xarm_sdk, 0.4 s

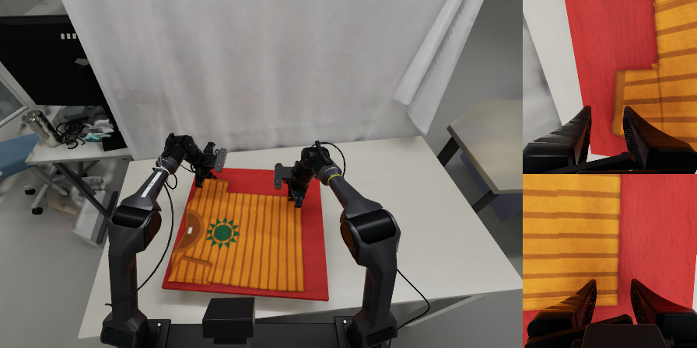R 412 -138 144, 14 22 -97, 99 -9 12, 39. L 507 134 153, 30 -27 -92, -90 25 -36, 35. Camera -100 -50 889, 63 1 -78, -1 -100 -3
right.set_servo_cartesian([412.3, -138.0, 144.1, 172.8, -13.2, 86.5])
right.set_gripper_position(332)
left.set_servo_cartesian([507.3, 134.0, 153.4, -158.5, -9.7, -109.1])
left.set_gripper_position(301)

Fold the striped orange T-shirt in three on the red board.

right.set_servo_cartesian([418.0, -137.5, 144.1, 172.2, -13.9, 86.4])
right.set_gripper_position(342)
left.set_servo_cartesian([504.6, 136.4, 156.7, -159.1, -9.3, -108.7])
left.set_gripper_position(308)
